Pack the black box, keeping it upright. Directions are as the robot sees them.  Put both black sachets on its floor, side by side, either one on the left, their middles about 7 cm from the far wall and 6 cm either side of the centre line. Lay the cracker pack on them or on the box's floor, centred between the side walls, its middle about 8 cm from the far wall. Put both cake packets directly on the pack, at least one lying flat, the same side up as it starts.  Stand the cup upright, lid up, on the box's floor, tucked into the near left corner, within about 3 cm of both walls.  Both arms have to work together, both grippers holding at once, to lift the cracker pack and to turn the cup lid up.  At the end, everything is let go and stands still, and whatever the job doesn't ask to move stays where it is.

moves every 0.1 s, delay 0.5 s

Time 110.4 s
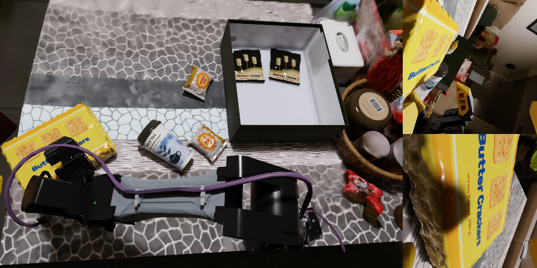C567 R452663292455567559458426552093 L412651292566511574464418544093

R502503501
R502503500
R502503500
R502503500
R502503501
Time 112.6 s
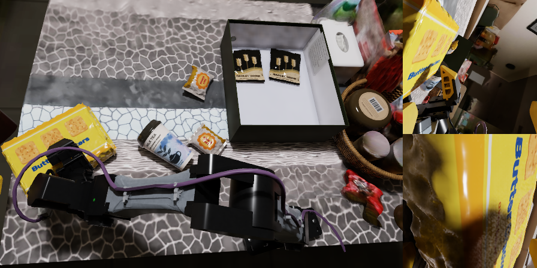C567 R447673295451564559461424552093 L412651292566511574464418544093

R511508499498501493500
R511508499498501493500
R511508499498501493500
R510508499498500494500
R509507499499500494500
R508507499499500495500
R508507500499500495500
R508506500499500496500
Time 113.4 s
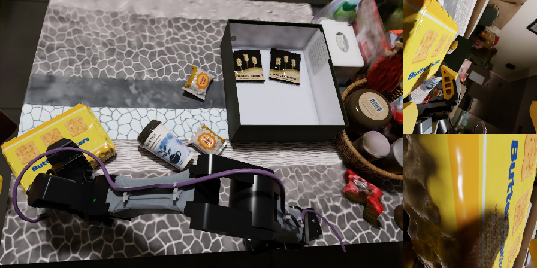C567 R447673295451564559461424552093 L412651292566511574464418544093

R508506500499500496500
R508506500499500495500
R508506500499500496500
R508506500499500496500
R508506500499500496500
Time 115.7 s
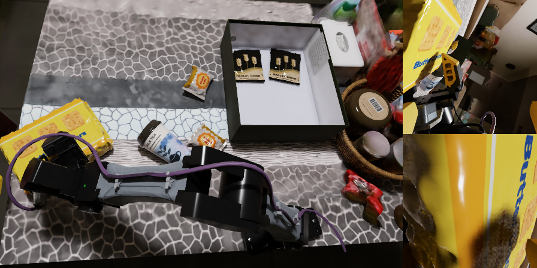C567 R445675300455569556457428554084 L412651292566511574464418544093

R500483509501501501486 L515507508496502508500
R502475513499502501493 L519511511493502511500
R508470520495504498493 L518513514493500513500
R514466525492505496493 L513513518494496513500
R520467530489507493490 L510514518496493511500
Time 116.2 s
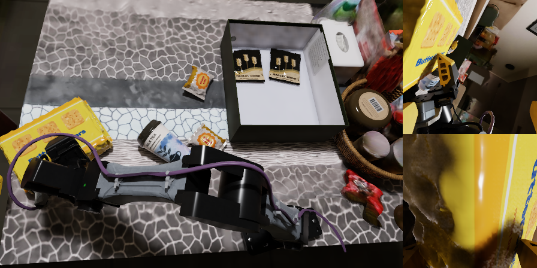C567 R445675300456570556457428554071 L412651292566511574463419545093

R526472531487507491486 L508512519498490510500
R527479529485507490486 L504511520500488508500
R527486525484507489486 L503510520502488506500
R520492515488505491486 L497504517504489506500
R515496512490504493493 L495503516505489504500
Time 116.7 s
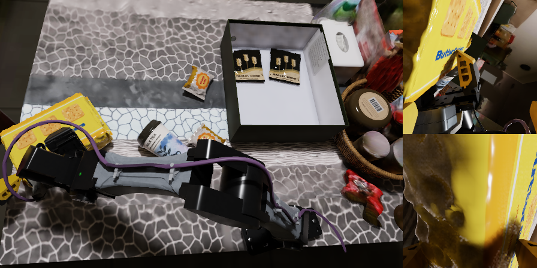C567 R447670306461575553455434560066 L422656296570523568473421554093

R512498509491502493493 L495504514504490503500
R511498510491502494493 L498506511504491502500
R511499510493502494490 L498503510504492503500
R512500510494502495490 L496500509505492504500
R510501508494502495490 L496498509506493504500
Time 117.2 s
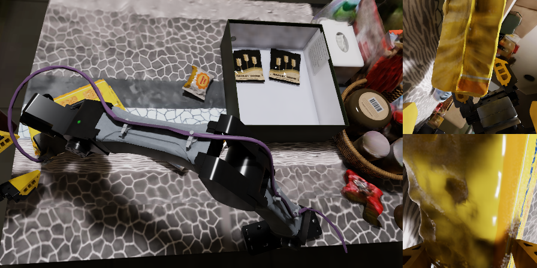C567 R454664316473586543454449573063 L427661299565527571472422555093

R509501507495501496490 L496499507505493504500
R506498504497501498490 L494495507505494504500
R504495501499500500490 L492490508506494504500
R502496500 L491490507506495504500
R502496500 L492491507506495505500
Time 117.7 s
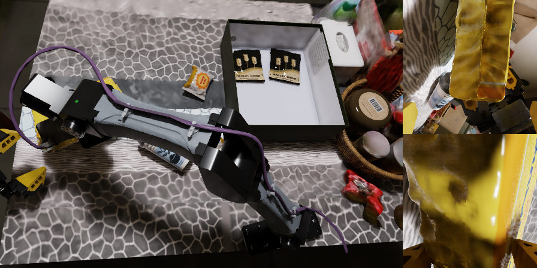C567 R456662319478590537454457578062 L428663302562526574468422554093

R502496500 L492492506505495505500
R502496500 L493492506505496505500
R502496501 L492492506505495505500
R502496501 L493492506505496505500
R502496501 L493492506505496505500
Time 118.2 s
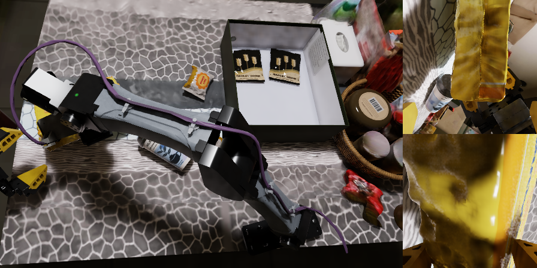C567 R457661320480591535454459579062 L428663302561525575467422552093

R502496501 L492492506505496505500
R502496500 L492492506505496505500
R502496500 L493492506505496505500
R502496500 L494492506505496505500
R502496501 L493492506505496505500
R502496500 L493492506505496505500
R502496500 L500497505505498502500
R502496501 L507502504506501500500
R502496500 L511502511507501499500
R502496500 L515500516509502499500
R502496501 L515492526511500501500
R502496500 L511487534512497503500
R501496500 L508485535512495504500
R499496495 L508487532510495504500
R496497489 L505488522509495503492
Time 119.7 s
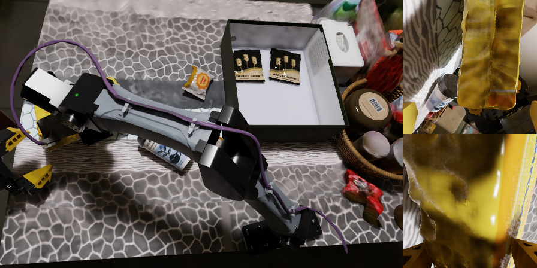C567 R457661320480591535454459579062 L432667304565523573466424555093

R493497486499496500490 L502489515507496503492
R493496486499496500490 L497491509506495502484
R493496486499496501490 L495493507505495502484
R493496486499496501490 L495494506504495502484
R493496486499496501490 L496497504503496502484
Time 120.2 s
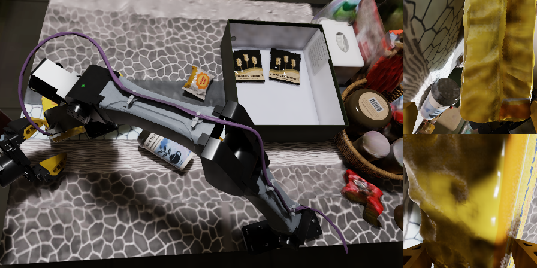C567 R460661324482591536458460581062 L438666313566519573467420551090

R492496486499496501490 L497499503502496501484
R493496486499496501490 L497501501500496501484
R493496487499496501490 L498503500499497501484
R493496487499496501490 L498502500499497501484
R493496487500496501490 L498502500499496501484
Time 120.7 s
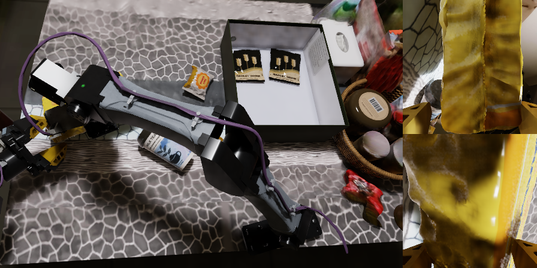C567 R460661324482591536457460581062 L438664315565516574467418547065

R493496487500496501490 L498502500499496501492
R493496487500496501490 L498502500499496500492
R493496487500496501490 L498502501500496501492
R493496487500496501490 L498502500499496501490
R493497487499496501490 L498502500500496501490
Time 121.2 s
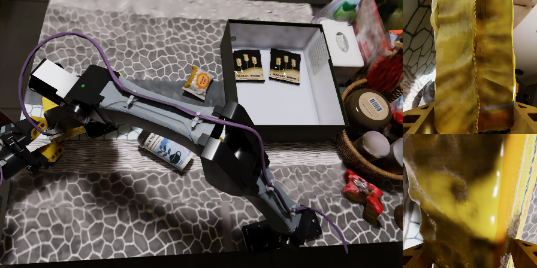C567 R460661324482592536457460581061 L438664315565516575468417546054

R493497488499496501490 L498502500499496501490
R494496488499496501504 L498502498499496500490
R494495488499496501500 L497502495498496500490
R493491487500496502526 L497502495498496500490
R493488487501496504526 L497502496498496500490
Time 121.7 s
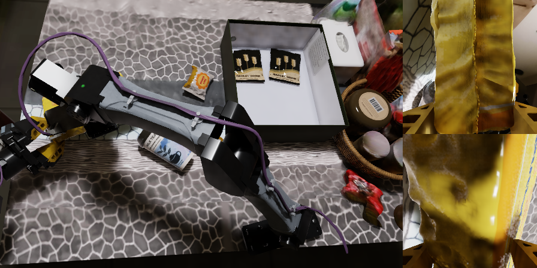C567 R460661324482591536457460581061 L438664315565516575468417546054

R493488489504496506517 L497501496498496500490
R497487501508499508500 L497501496498496500490
R497489506512499510500 L497501496498496500490
R495491509516500512500 L497501497498496500490
R494490511519500513500 L497501497497496500490
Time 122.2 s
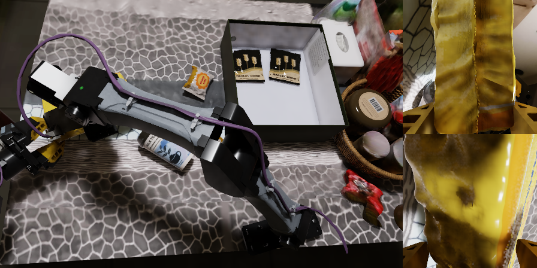C567 R459661321482592536456460580078 L438664315565516575468417546054

R493489512521500514500 L496500498497495499490
R493488512522500514500 L495500499497494499490
R493488512522500515500 L495500499498494500490
R493487512522500515505 L494500500498494500490
R492486512522500515505 L494500500498494500490
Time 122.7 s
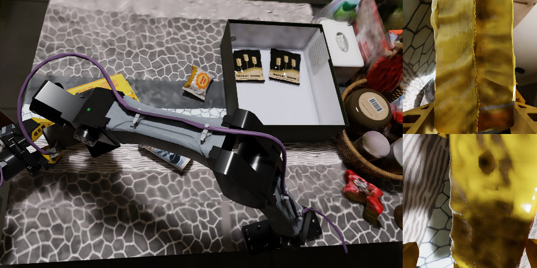C567 R460661316473587542455450574087 L438664314566516573469417546054

R492484511522501515500 L494499500498494500490
R492482511522501516500 L494499500498493500490
R491488512519501514500 L494499501498493500490
R491493513516501512500 L494499501498493500490
R491493513512501509500 L494499501498493499490
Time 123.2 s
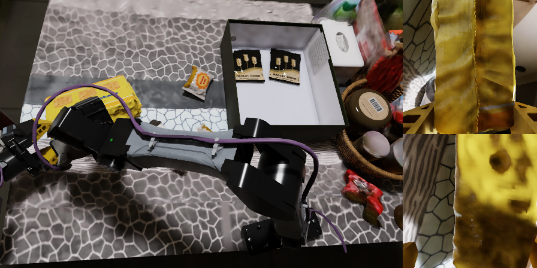C567 R461664315463574556459433562090 L439664314567516573469417546054

R491496515510502507500 L494499501498493499490
R491500516508503506500 L494499501498493500490
R493503520507505505500 L494499501498493500490
R496503522506506505500 L494499501498493500490
R498499522505506504500 L494499501498493500490
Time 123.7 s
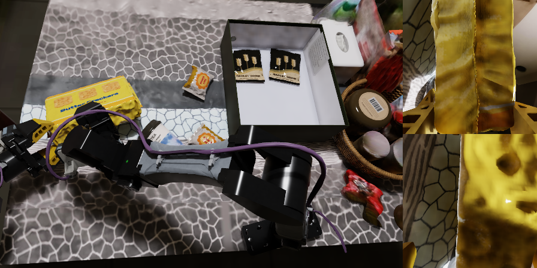C567 R460665316454558567465419547092 L439664313567516572469417547054

R500496522505506504500 L494499501498493500490
R500493522505506504500 L494499501498493500490
R500492522504506505500 L494499501498494500490
R500492522504506505500 L494499501498494500490
R500492522504506505500 L494499501498494500490
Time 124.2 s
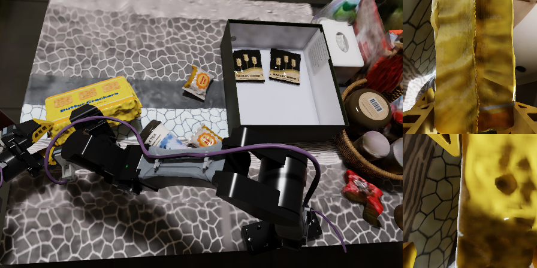C567 R458665315451556567465417544092 L439664314567516573469417547054

R500492522504506505500 L494500501499494500490
R500492522504506504500 L494500501499494500490
R500492522504506504500 L494500501499494500490
R499492519504506504500 L494500501499494500490
R499492519504506504500 L494500501499494500490
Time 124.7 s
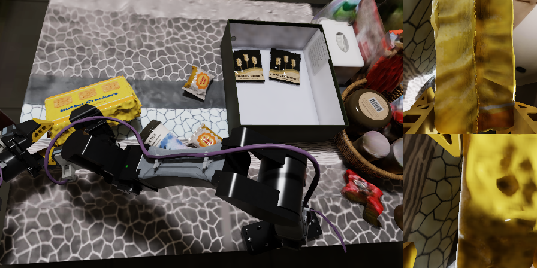C567 R458665315451556567465417543092 L439663313567516573469417547054

R499492519504506505500 L494500501499494500490
R499492519504506505500 L494500501499494500490
R499492519504506504500 L494500501499495500490
R499493519504506504500 L495500502499496500490
R499493519504506504500 L496500502500497500490
R500493519504506504500 L496501502
R500493519504506504500 L496501502
R500493519504506504500 L496501502
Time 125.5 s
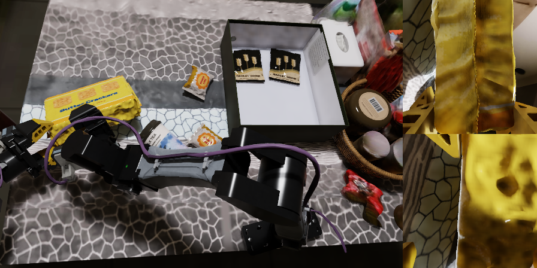C567 R457665315451555567465417543092 L439663313566517574468418547054

R500493518504506504500 L497501502
R500493519504506504500 L497501502
R500494517504506504500 L497500502
R499494516504505504500 L497501501
R499494516504505504500 L497501501
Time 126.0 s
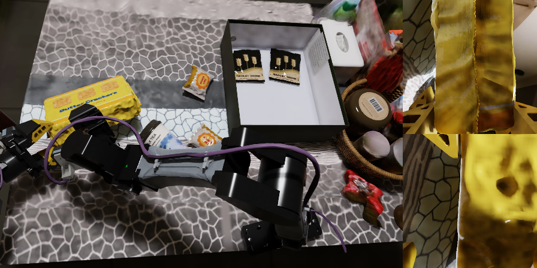C567 R457665315451555567465417543092 L439663313565517574467418547054

R499494516504505504500 L497501501
R499494516504505504500 L498501501
R499494515504505504500 L498501501
R499494515504505504500 L498501501
R499493513503505503500 L498501501
